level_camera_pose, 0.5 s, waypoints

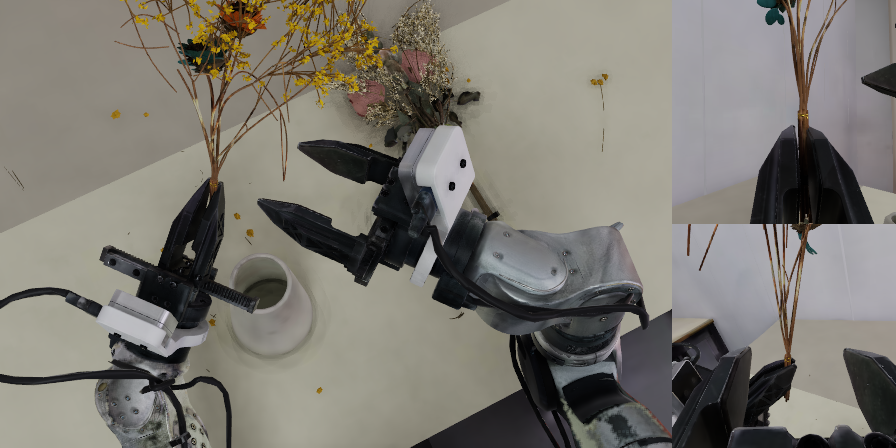R -28 536 205, -91 0 42, 40 30 87, 52. L -92 582 210, 35 -50 79, 92 1 -40, 4. Camera 841, 0 95 31, 100 0 0
R493634301409500542540530587052 L477646303535450579592501460004

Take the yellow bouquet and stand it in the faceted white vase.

R491631301409498541538531587052 L477645302536450579591502459000
